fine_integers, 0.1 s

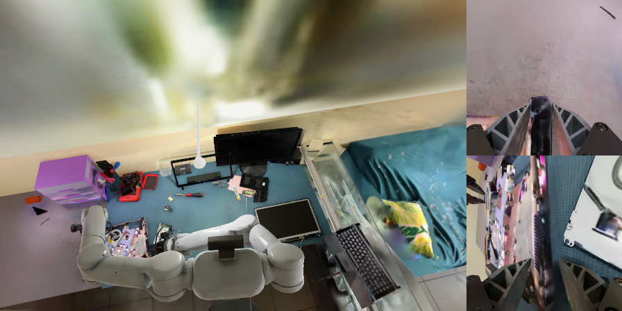R 176 397 22, 9 78 -62, 14 -63 -77, 31. L 268 742 35, -11 57 -82, 97 25 4, 24. Camera -103 -9 1352, 52 -4 -85, -7 -100 0
17649,39743,2214,-22439,-1158,-1742,3109,26803,74239,3513,-15964,-20853,-5509,2428

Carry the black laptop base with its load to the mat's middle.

17663,40361,2128,-22438,-1169,-1741,3016,26803,74238,3513,-15965,-20853,-5509,0
